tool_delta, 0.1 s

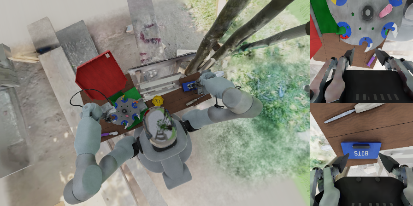R 333 1118 349, -3 99 14, -98 0 -21, 84. L -332 1021 86, 1 100 0, 53 0 -85, 59. Camera 1626, 0 98 18, 100 0 0

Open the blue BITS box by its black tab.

R500494499500500502501 L500500500500500500501
